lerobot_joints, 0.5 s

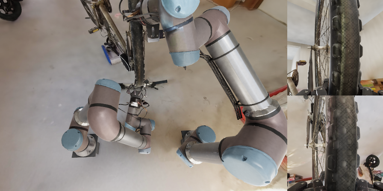R joints 130 -100 70 -115 -102 20, 363 9 896, 75 35 -56, -32 93 15, 50. L joints -5 -54 117 47 -27 -104, 335 -8 497, 88 -23 42, -20 -97 -11, 50. Camera -172 -5 1198, 50 -3 -87, -4 -100 1
{"right_j1.pos": 130.4, "right_j2.pos": -99.7, "right_j3.pos": 70.2, "right_j4.pos": -115.2, "right_j5.pos": -102.3, "right_j6.pos": 20.0, "right_grip.pos": 57, "left_j1.pos": -5.4, "left_j2.pos": -54.3, "left_j3.pos": 116.8, "left_j4.pos": 47.0, "left_j5.pos": -27.4, "left_j6.pos": -103.7, "left_grip.pos": 57}

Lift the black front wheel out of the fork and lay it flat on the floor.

{"right_j1.pos": 130.5, "right_j2.pos": -99.4, "right_j3.pos": 68.8, "right_j4.pos": -114.4, "right_j5.pos": -102.5, "right_j6.pos": 20.0, "right_grip.pos": 11, "left_j1.pos": -5.3, "left_j2.pos": -55.1, "left_j3.pos": 116.7, "left_j4.pos": 47.7, "left_j5.pos": -27.5, "left_j6.pos": -103.6, "left_grip.pos": 12}
